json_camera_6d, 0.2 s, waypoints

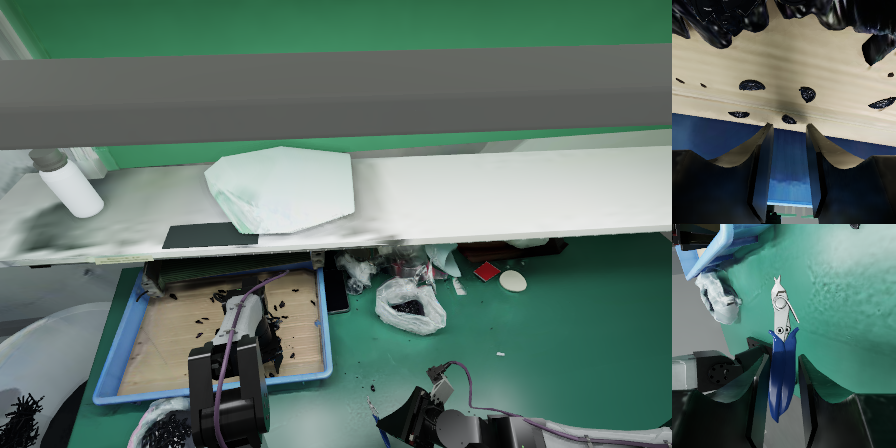R 107 422 657, -72 3 70, 54 65 53, 23. L -167 370 789, 3 76 64, 92 -28 28, 26. Camera 866, 0 -68 -73
{"right": {"position": [0.107, 0.422, 0.657], "rotation": [0.437, -0.758, 0.485, 0.545, 0.652, 0.528], "gripper": 0.023}, "left": {"position": [-0.167, 0.370, 0.789], "rotation": [-0.393, -0.582, 0.712, 0.919, -0.276, 0.281], "gripper": 0.026}}

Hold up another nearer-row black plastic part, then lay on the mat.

{"right": {"position": [0.107, 0.421, 0.658], "rotation": [0.439, -0.758, 0.483, 0.539, 0.652, 0.533], "gripper": 0.000}, "left": {"position": [-0.167, 0.367, 0.788], "rotation": [-0.398, -0.591, 0.701, 0.917, -0.287, 0.278], "gripper": 0.027}}
